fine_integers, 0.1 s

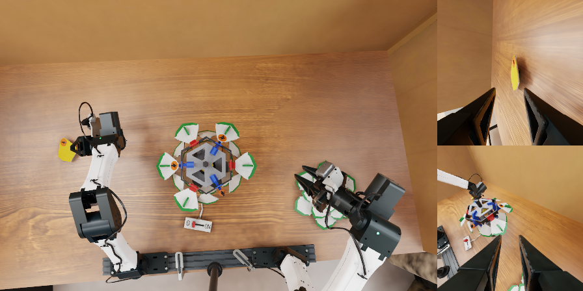R 285 -260 335, 60 63 -49, 68 -73 -11, 27. L 416 447 62, 0 89 -46, 15 -45 -88, 45. Camera 271 -28 1115, 12 -2 -99, -4 -100 1
28499,-25978,33530,-22346,-7996,-12488,2677,41565,44680,6226,-20400,-1531,-888,4458

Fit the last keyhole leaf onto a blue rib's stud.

28498,-25976,33527,-22341,-8014,-12462,2642,41295,46345,5164,-20333,-1276,-480,4494
